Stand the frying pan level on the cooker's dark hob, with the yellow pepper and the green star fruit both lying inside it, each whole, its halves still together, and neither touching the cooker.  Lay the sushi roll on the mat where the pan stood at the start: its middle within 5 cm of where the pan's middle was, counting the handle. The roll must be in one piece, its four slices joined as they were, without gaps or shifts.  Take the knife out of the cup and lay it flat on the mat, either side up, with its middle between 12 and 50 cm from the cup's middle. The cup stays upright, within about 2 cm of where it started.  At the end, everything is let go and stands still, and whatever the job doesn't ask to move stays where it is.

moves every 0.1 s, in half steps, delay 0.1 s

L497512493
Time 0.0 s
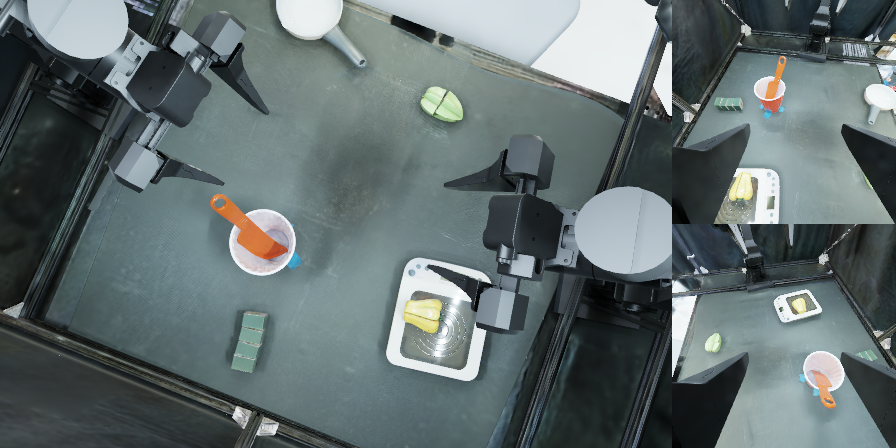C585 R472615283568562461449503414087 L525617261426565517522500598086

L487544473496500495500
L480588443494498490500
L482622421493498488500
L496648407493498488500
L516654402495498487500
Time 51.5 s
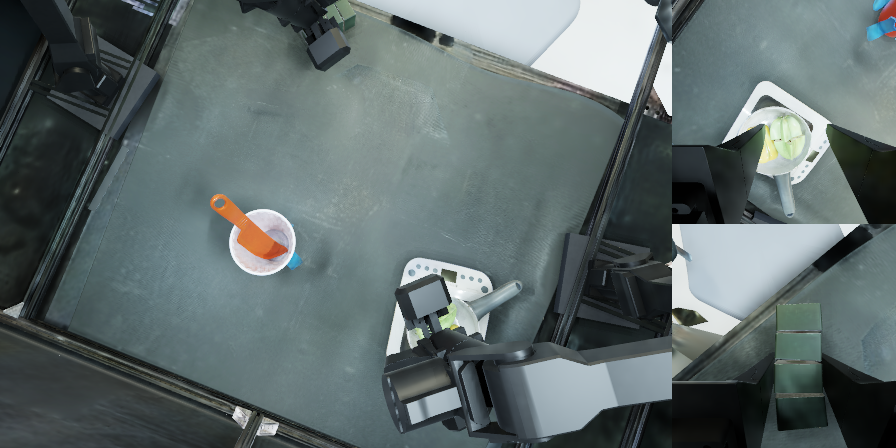C585 R494684356539588527547506412035 L528657224483598502465492593057

hold
R500502500
R500506500
R500510500
R500512500
R500512500
R502508499
R500506500
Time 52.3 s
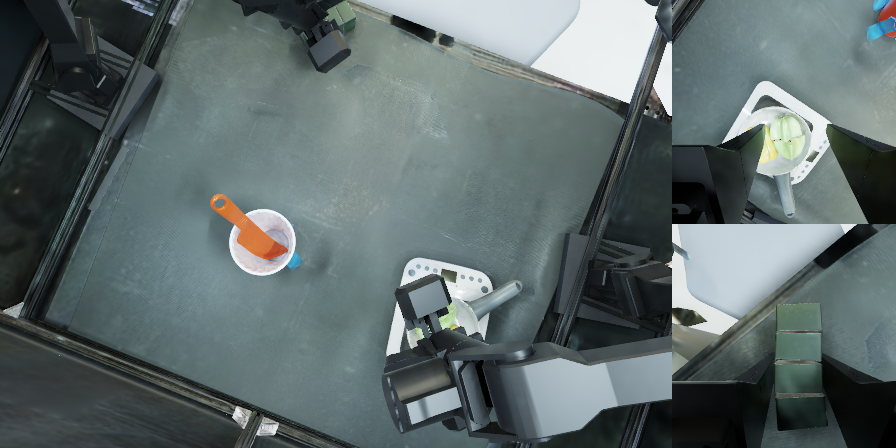C585 R494686356539588527547506412035 L528657224483598502465492593057

hold
hold
hold
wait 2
R498502501500500500540
R498500501499500498540
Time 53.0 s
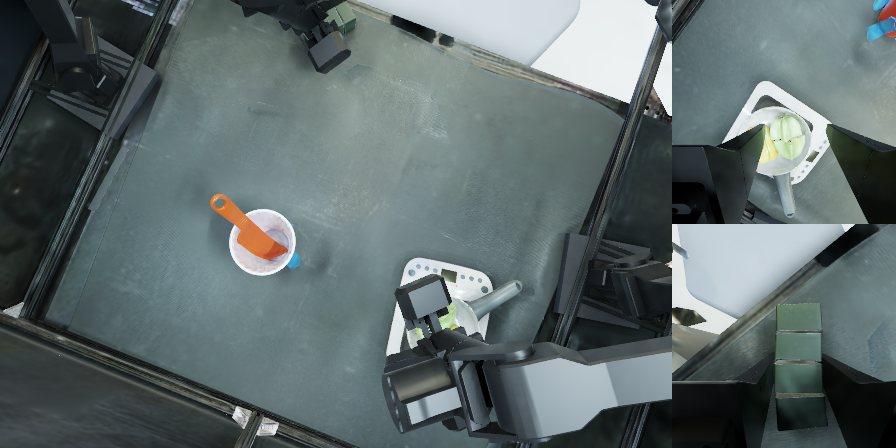C585 R494687357539588527548506412041 L528657224483598502465492593057

R499494498499500498538
R502488499500500500517
R500464500
R500442500
R478426487
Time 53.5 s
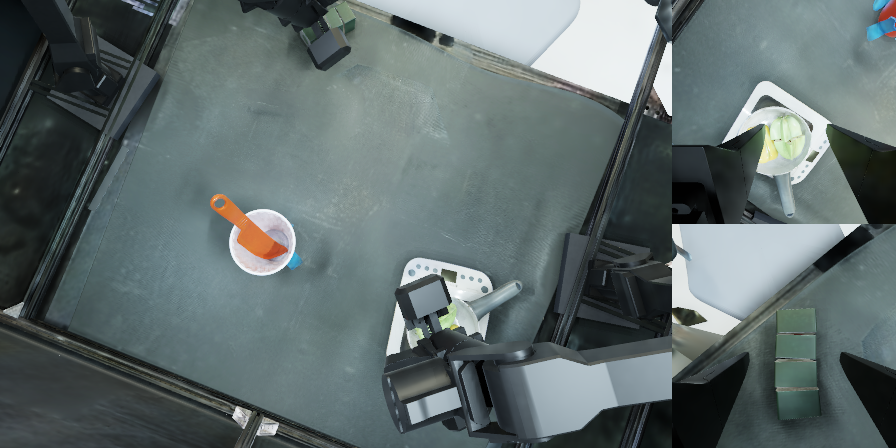C585 R494683357539588527548506412086 L528657224483598502465492593057

R455424472
R436432462498498501500
R428438459
R426442458498496501500
R426442458
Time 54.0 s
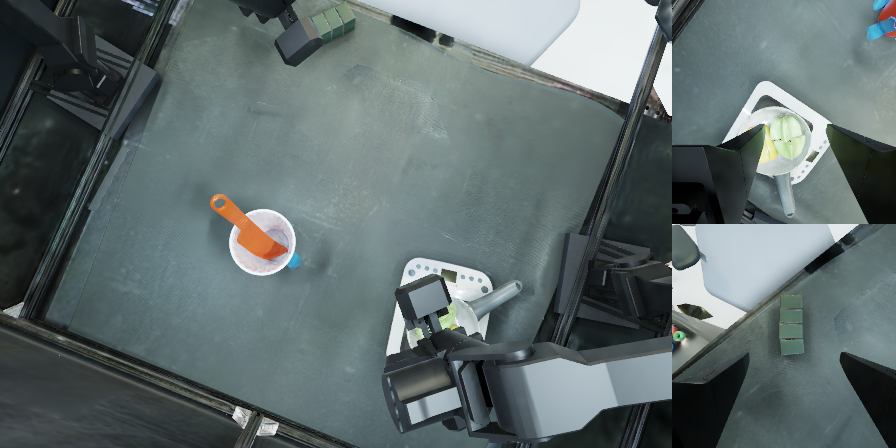C585 R481665349539588527549505413086 L528657224483598502465492593057

R456466476
R486488492
hold
hold
hold
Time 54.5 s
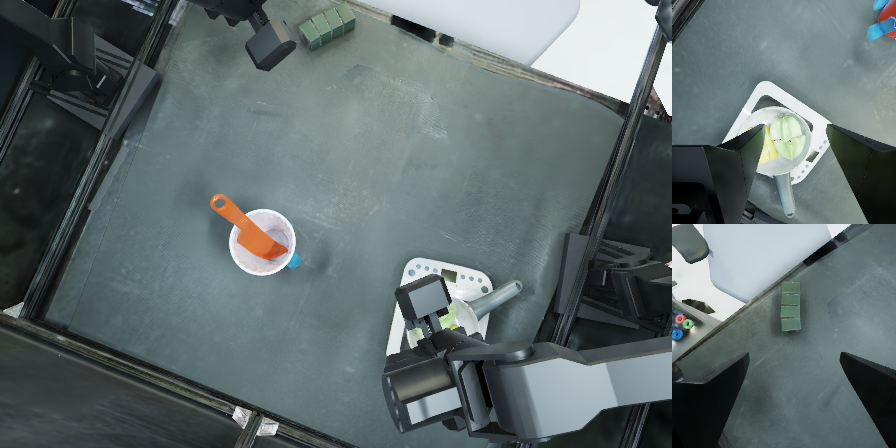C585 R474658345539588527550505414086 L528657224483598502465492593057

L481498507500506504500
L433496521499522515500
L372486545499546530500
L322478573496566546500
L298474604494578556500
L298472627492582563500
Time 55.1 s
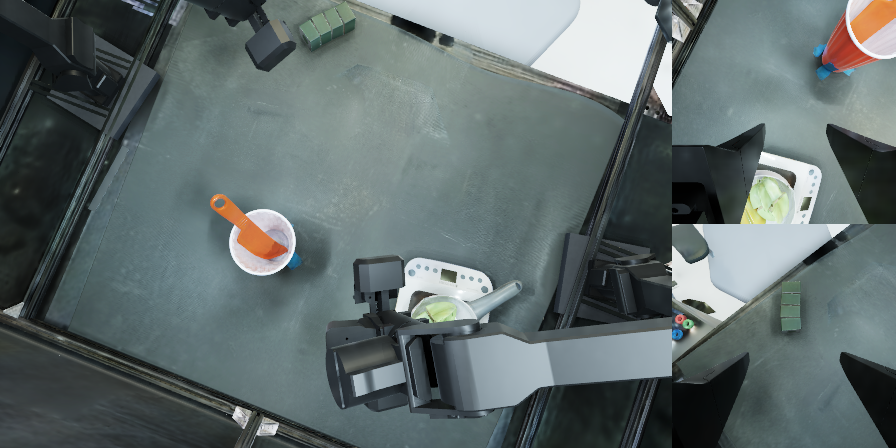C585 R474658345539588527550505413086 L500655234462592510501489599057

L320468640490578564500
L354472638490570557500
L395478618490556547500
L441488576493534531500
L477494530496512512500
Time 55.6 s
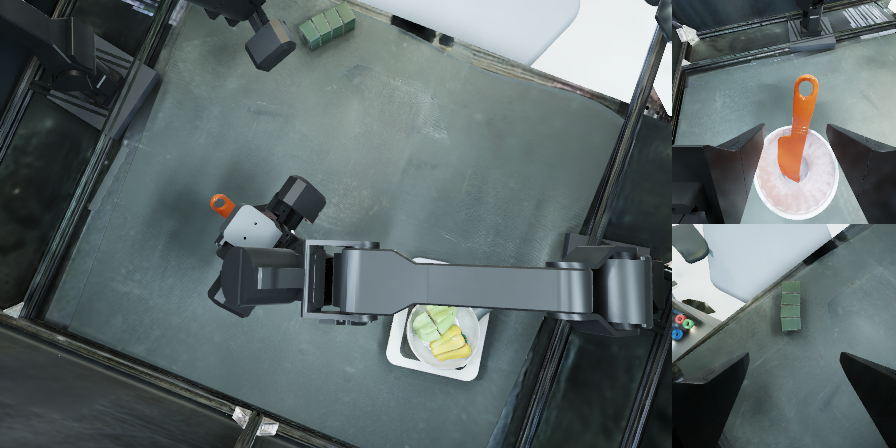C585 R474659345539588527550505413086 L462651264437569536558510581057

L496500506
hold
hold
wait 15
L496500501501500502493
L495502504501500502493
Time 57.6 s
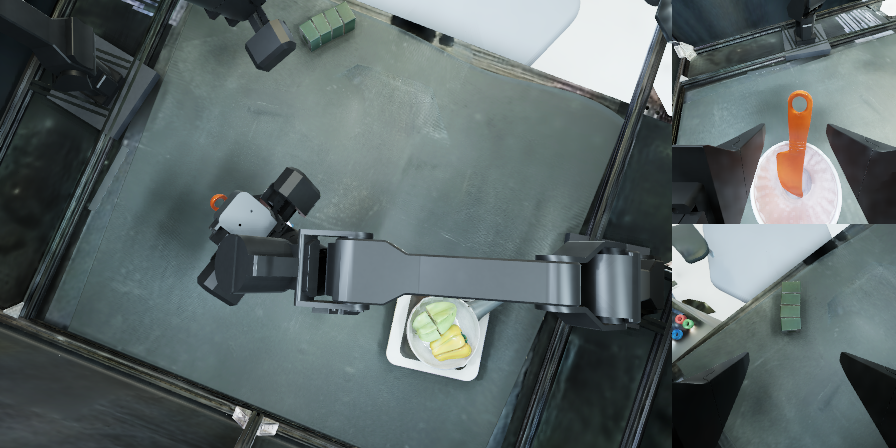C585 R474659345539588527550505413086 L460651267436568537560512579056

L495508504
L496508506499500498505
L494508507
L494506507
L494506507
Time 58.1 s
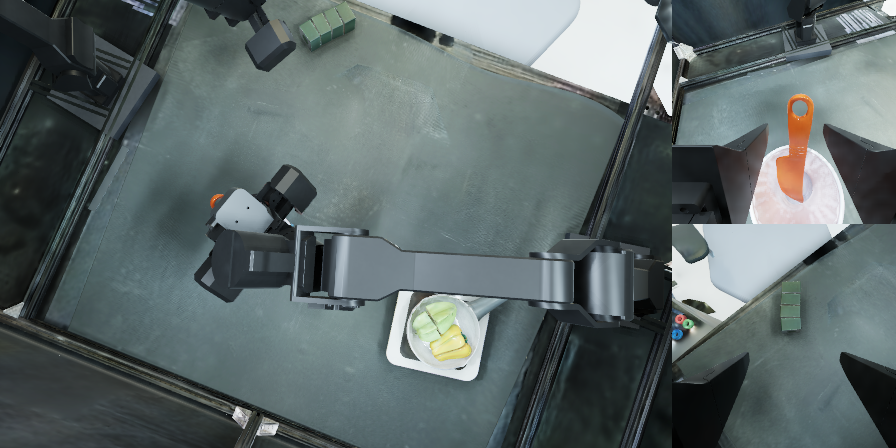C585 R474659345539588527550505413086 L459652268436567537560512579051

L493506505
L493506505
L496506506
L494506507
L494506507
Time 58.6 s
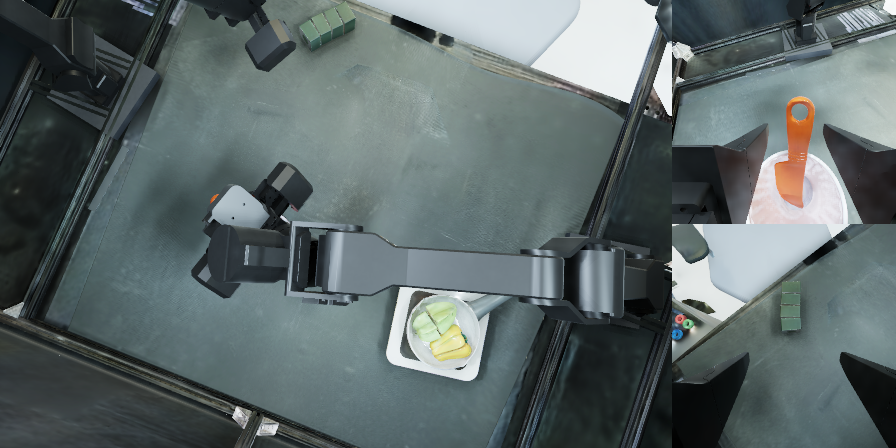C585 R474659345539588527550505413086 L458653269436568537560512579051

L494504507
L496506506
L494508507
L495506504
hold
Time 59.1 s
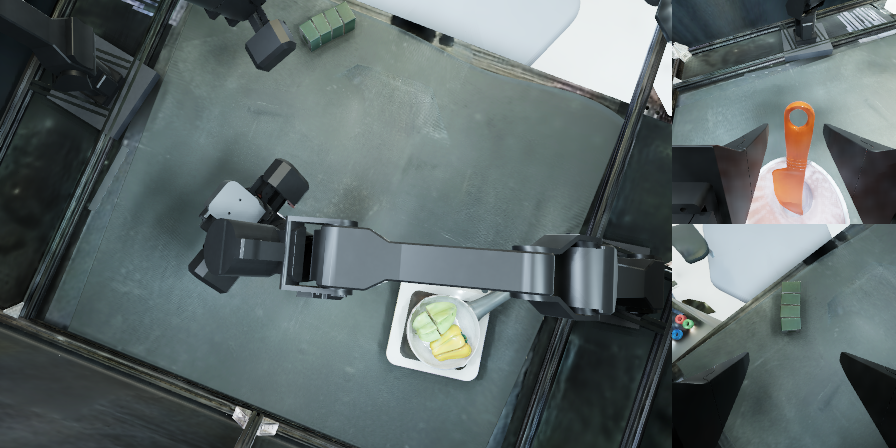C585 R474659345539588527550505413086 L456655270436568537560512579051

hold
hold
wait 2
L501498502501500502461
L501498502501500502461
L499498498500500500476
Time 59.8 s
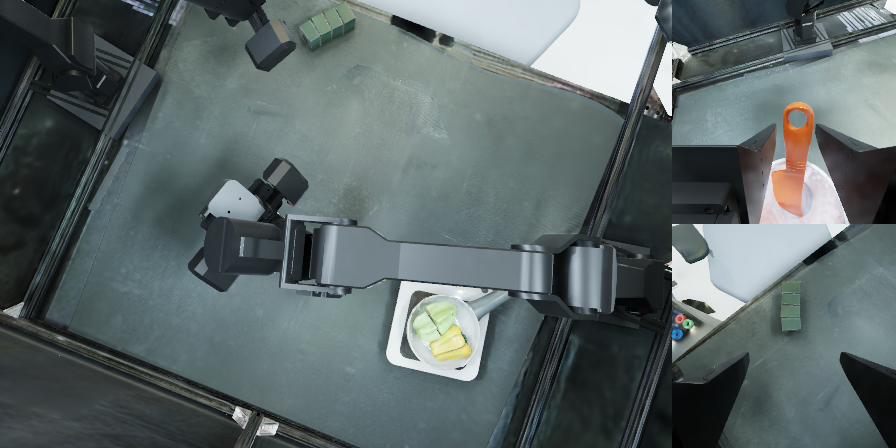C585 R474659345539588527550505413086 L456655271436567537559513579029

L502498499500500500492
L500496500500500500492
L500492500500500500492
L499464498
L500440500
